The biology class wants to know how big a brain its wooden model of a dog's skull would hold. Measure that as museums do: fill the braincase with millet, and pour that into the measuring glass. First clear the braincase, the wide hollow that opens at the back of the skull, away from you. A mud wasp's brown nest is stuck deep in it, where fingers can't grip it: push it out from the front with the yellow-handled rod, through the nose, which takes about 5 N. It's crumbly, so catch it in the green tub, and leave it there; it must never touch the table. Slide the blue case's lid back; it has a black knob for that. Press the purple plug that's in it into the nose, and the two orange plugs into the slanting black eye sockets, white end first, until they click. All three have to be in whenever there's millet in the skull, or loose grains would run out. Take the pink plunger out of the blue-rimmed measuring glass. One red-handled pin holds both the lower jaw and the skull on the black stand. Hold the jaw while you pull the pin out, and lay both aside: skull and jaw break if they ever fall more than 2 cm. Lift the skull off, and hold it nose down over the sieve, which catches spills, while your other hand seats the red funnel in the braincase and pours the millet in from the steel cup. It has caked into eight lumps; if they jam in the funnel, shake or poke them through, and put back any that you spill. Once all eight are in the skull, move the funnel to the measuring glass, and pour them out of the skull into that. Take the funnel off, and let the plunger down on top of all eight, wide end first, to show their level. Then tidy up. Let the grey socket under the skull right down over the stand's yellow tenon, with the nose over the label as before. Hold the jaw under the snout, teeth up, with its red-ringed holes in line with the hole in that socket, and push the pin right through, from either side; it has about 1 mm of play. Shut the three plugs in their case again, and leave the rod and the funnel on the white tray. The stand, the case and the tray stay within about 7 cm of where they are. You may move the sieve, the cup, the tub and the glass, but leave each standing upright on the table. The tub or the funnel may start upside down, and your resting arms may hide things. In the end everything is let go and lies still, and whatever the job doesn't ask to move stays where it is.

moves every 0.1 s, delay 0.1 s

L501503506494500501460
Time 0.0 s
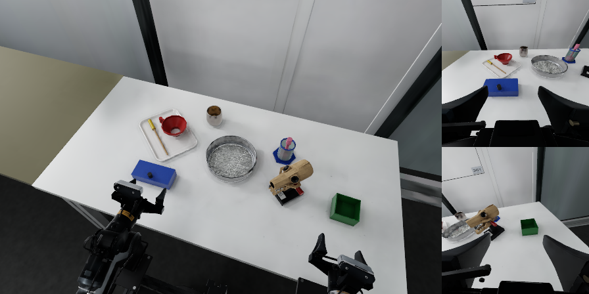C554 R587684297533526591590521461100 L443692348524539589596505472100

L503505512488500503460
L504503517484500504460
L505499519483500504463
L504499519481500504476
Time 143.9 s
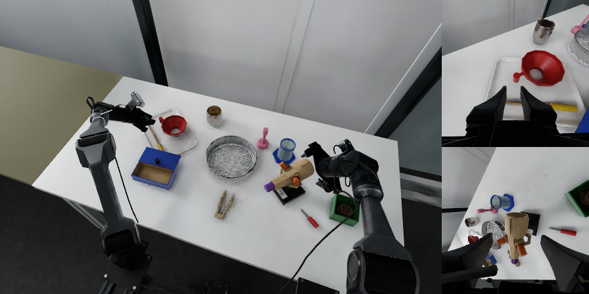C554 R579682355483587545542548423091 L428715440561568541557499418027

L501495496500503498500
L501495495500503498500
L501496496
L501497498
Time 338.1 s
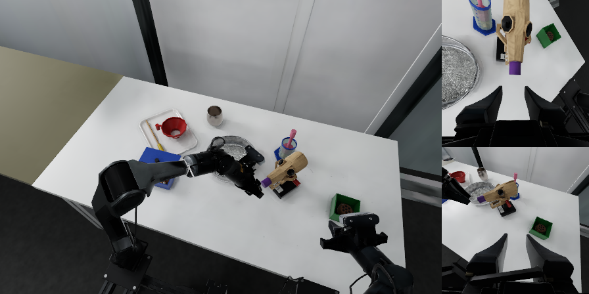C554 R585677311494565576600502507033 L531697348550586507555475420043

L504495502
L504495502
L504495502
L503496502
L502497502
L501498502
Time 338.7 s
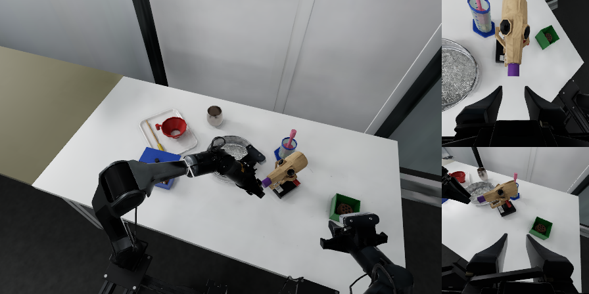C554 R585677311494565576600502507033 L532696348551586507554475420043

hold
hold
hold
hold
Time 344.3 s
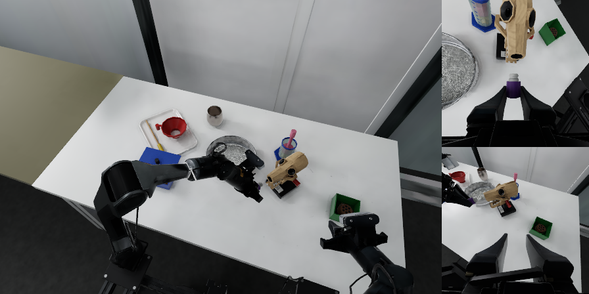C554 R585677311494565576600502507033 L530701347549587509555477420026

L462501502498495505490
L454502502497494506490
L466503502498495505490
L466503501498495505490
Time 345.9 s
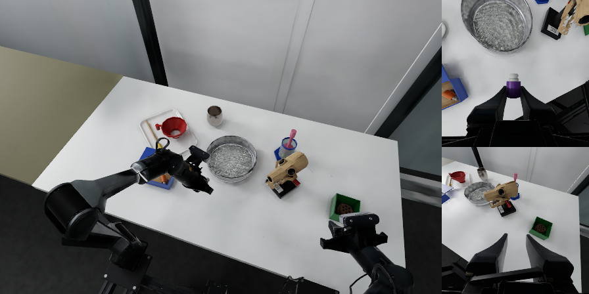C554 R585677311494565576600502507033 L484701351532594513578482440026

L461508504496494508490
L454509506496493509490
L466508503497495507490
L466509505496495507490
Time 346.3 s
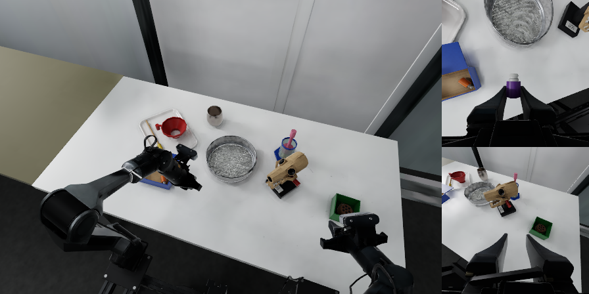C554 R585677311494565576600502507033 L473702354525596513583485446026

L463510508496494507490
L456512511495493508490
L467511506495495507490
L467513506494495507490
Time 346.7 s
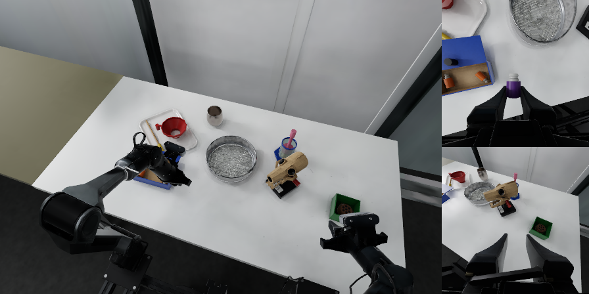C554 R585677311494565576600502507033 L463704358520597514588489453026

L464514509494494507490
L458515513494493508490
L469512509495496506490
L471510513496496506490
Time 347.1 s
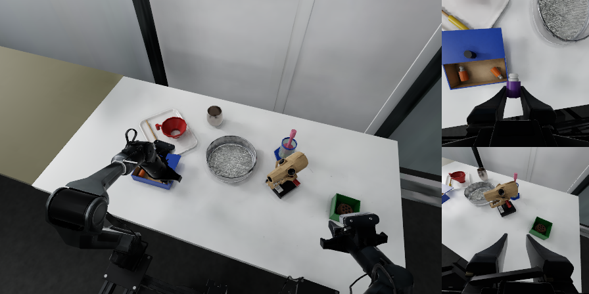C554 R585677311494565576600502507033 L452708361513598512592492460026

L470510516496496506490
L469510518496495506490
L472509516497496505490
L481506511498497503490
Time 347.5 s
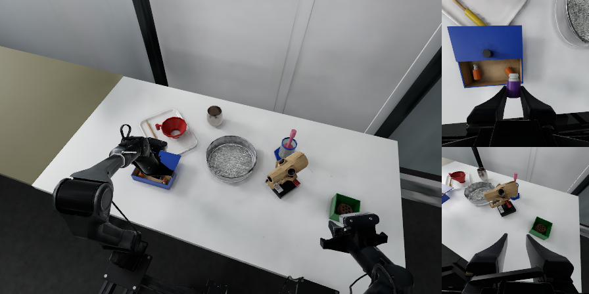C554 R585677311494565576600502507033 L444711366508599509594496466026

L484505510498498503490
L485505509498498503490
L485505510498498503490
L486505508498499503490
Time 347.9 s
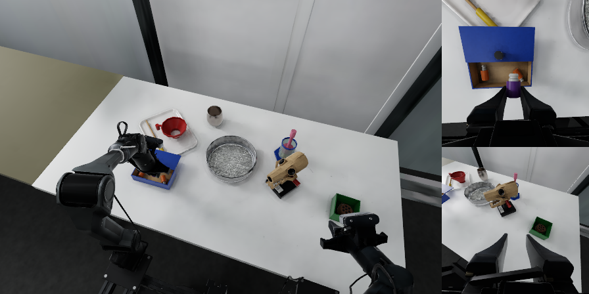C554 R585677311494565576600502507033 L440712369506599508595497469026

L488505508499499503490
L488504507
L488504507499499502490
L488504507498499502490
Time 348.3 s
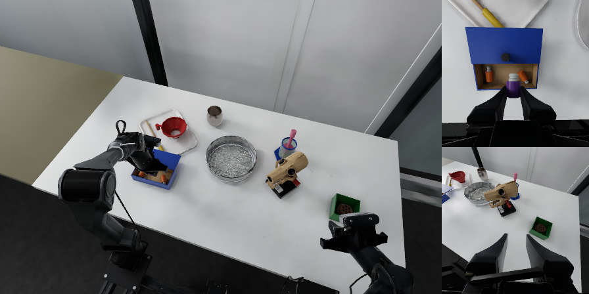C554 R585677311494565576600502507033 L437713371504600508595498470026

L490504506
L493503504
L494502502
L495502501
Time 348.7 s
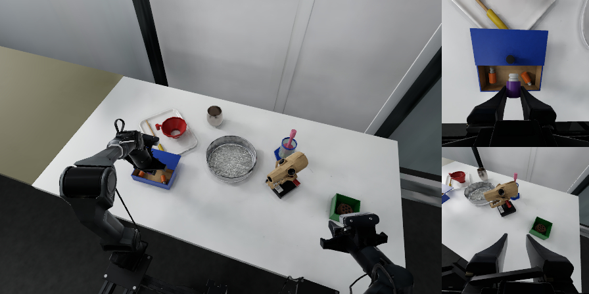C554 R585677311494565576600502507033 L436713372504600508596498471026

L495502501
L495502501
L496501500
L498501499
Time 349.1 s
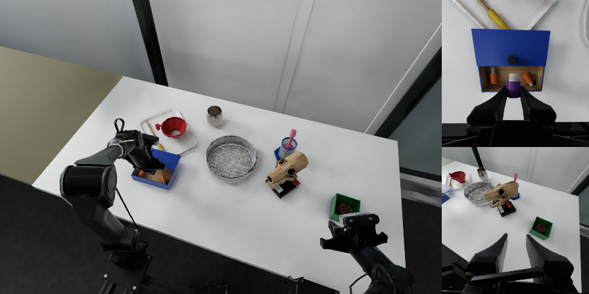C554 R585677311494565576600502507033 L435714373503600507596499470026

hold
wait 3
L500509499501499500490
L500516499
L500519499
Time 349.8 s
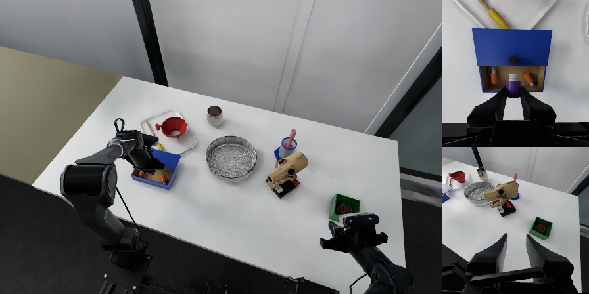C554 R585677311494565576600502507033 L434715373503600507596500470026

L500518500
L500516500
L500514499502500500490
L501513499
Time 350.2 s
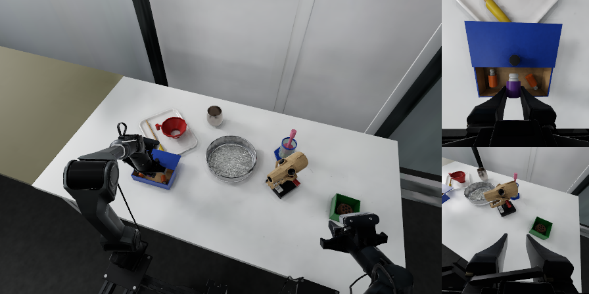C554 R585677311494565576600502507033 L434720373502600507596500471026

L501512499
L502510499
L502509499
L502509499502500499490
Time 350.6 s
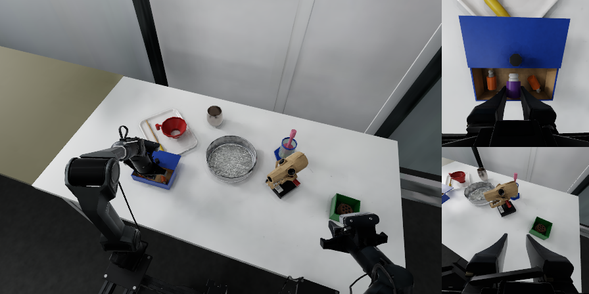C554 R585677311494565576600502507033 L433723373502600508596501471026

L502507499
L502505499
L502503499501499499514
L502503498500499499510
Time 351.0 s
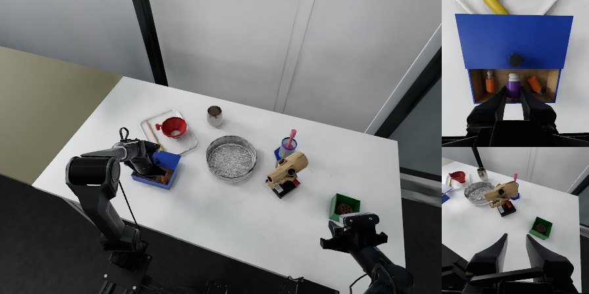C554 R585677311494565576600502507033 L433724373502600509595501470027

L502503498500499499505
L502503498
L502502498
L501501499
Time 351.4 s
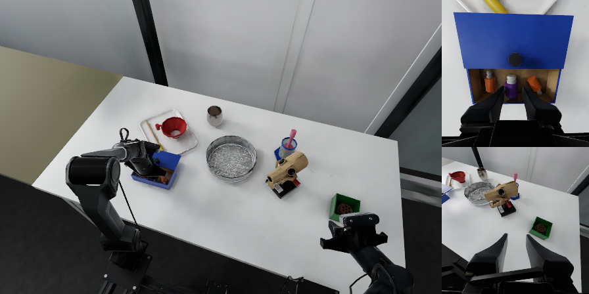C554 R585677311494565576600502507033 L434725373502600509596501471035

hold
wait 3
L500490500
L500480500
L501468500
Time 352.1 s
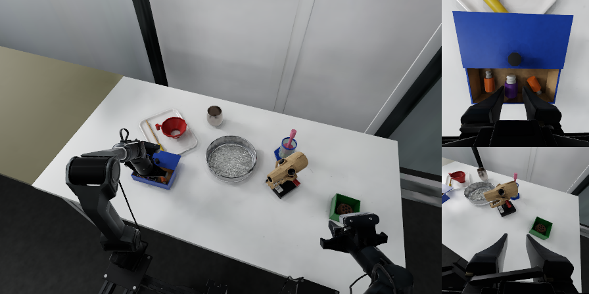C554 R585677311494565576600502507033 L434724373503600509596500471035

L500460501
L503460514505500499505
L506463526508499498505
L505473526509499498500
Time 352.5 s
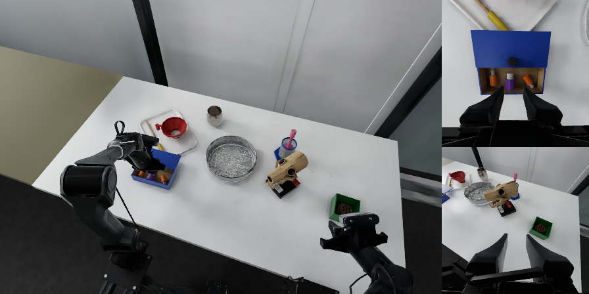C554 R585677311494565576600502507033 L435714375504599511595500470038

L505482520507498498500
L504488513504498499500
L503490512504499499500
L504490512504499499500
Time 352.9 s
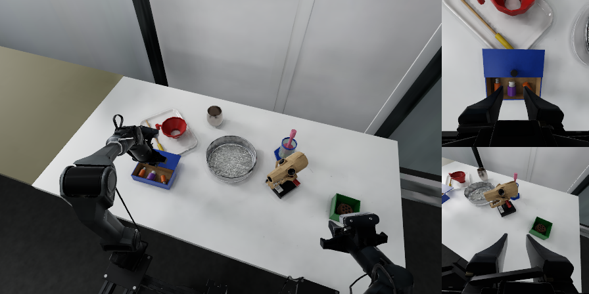C554 R585677311494565576600502507033 L436709380505598517596500471039

L504492512504499499500
L504492512504499499500
L503493510503499499500
L502494508
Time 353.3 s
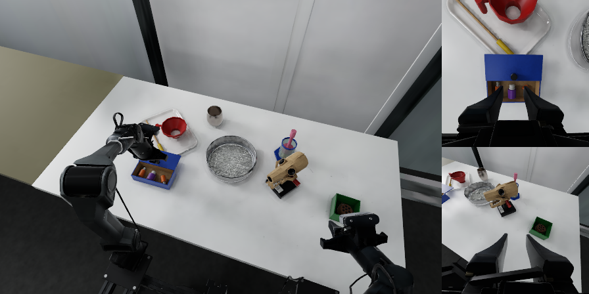C554 R585677311494565576600502507033 L437708383506598520596500471039

L502496506
L502496505
L501496505
L501496505
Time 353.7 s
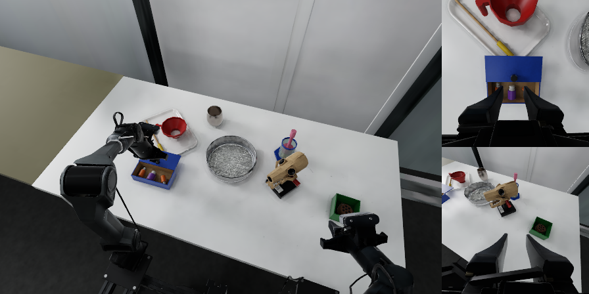C554 R585677311494565576600502507033 L437708383506598520596500471039

L501497504
L501498502
hold
hold
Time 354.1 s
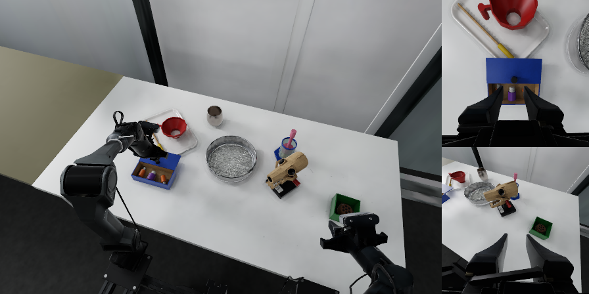C554 R585677311494565576600502507033 L437707384506597522596500472039

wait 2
L501510502
L502517504
L503521505501500500500
L502521503
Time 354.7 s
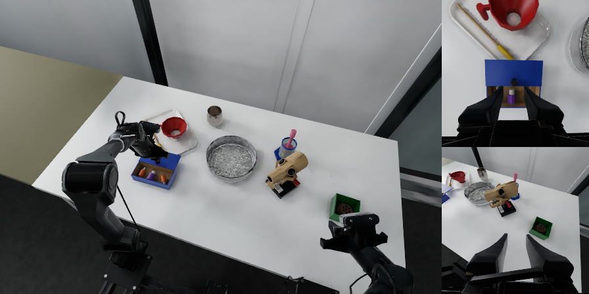C554 R585677311494565576600502507033 L438709386506597522596500472039

L501518501
L501515500
L501513500
L500512499
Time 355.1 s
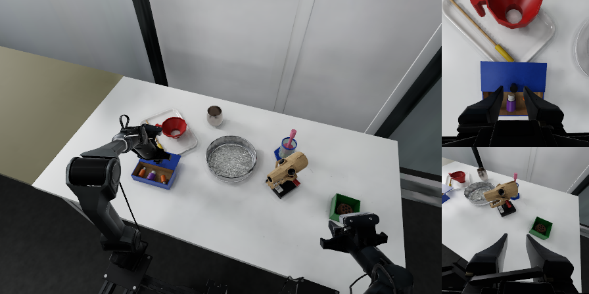C554 R585677311494565576600502507033 L438715387507597523596500473039

L500511499
L500510498
L500510498
L500508498
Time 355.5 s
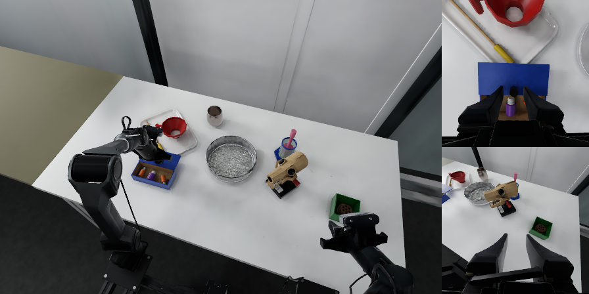C554 R585677311494565576600502507033 L439717388507597523596500473039

L500506497
L500504496
L499503496
L499503496
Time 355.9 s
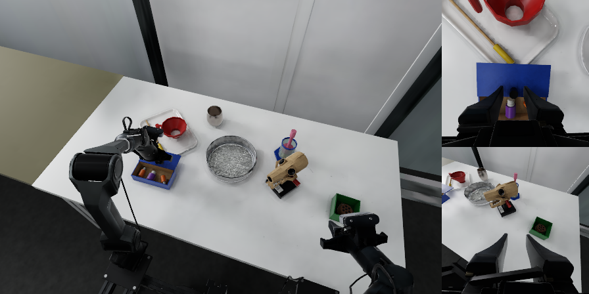C554 R585677311494565576600502507033 L439718388507597523596500473039

L499503496
L499502497500501500469
L499501499500501500469
L500500500500500500483
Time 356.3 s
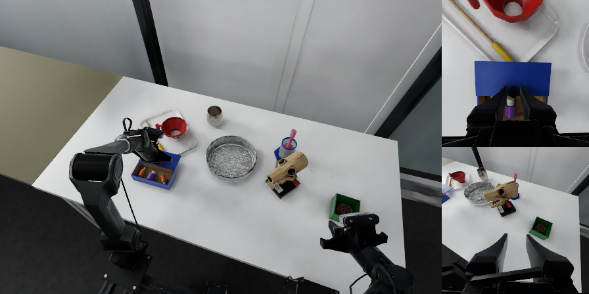C554 R585677311494565576600502507033 L439719387507597522596500472021

L500499500500500500493
L500500500500500500493
L499500500500500500493
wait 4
L498500491
L495500482
L493500475
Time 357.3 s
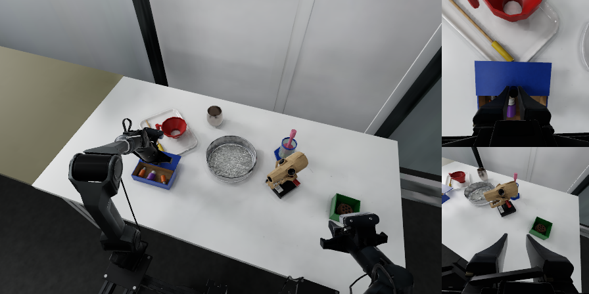C554 R585677311494565576600502507033 L438719386507597522596500472016

L492500473
L492500475
L493500478
L494500481
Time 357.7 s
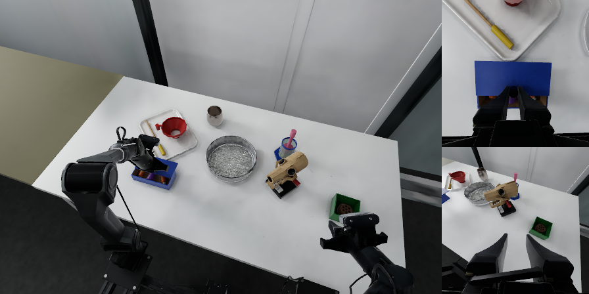C554 R585677311494565576600502507033 L436719378507597522596500472016

L496500488
L497500491
L497500491
L497500490
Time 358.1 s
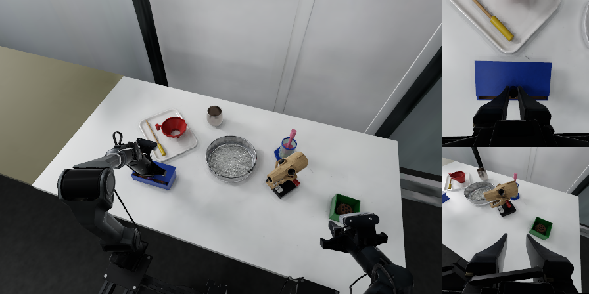C554 R585677311494565576600502507033 L435719374507597522596500471016

L497500491
L497500492
L497500491
L498500492
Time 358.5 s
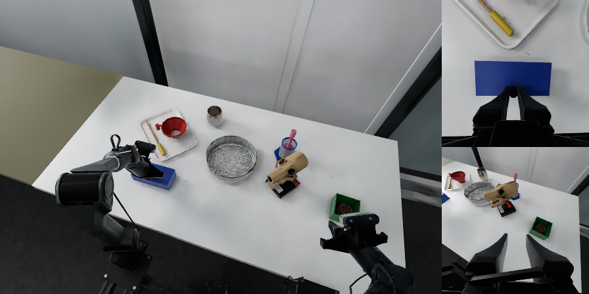C554 R585677311494565576600502507033 L434719371507597522596500471016

L498500495
L499500496
L499500496499500500520
L499500496499499500520
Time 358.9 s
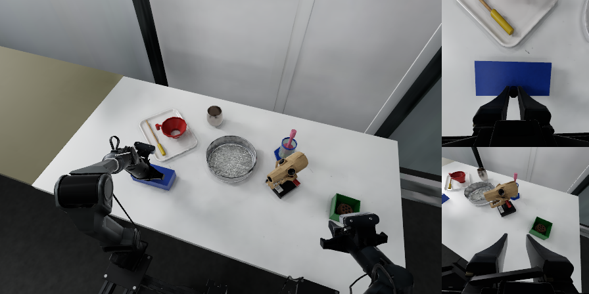C554 R585677311494565576600502507033 L434719370507597523596500471019

L499500497499499500513
hold
hold
hold
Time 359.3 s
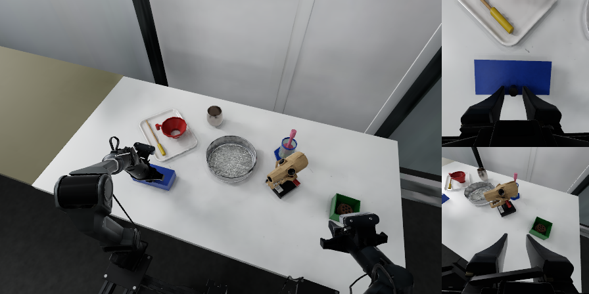C554 R585677311494565576600502507033 L433719370507597523596500471035

hold
hold
hold
hold
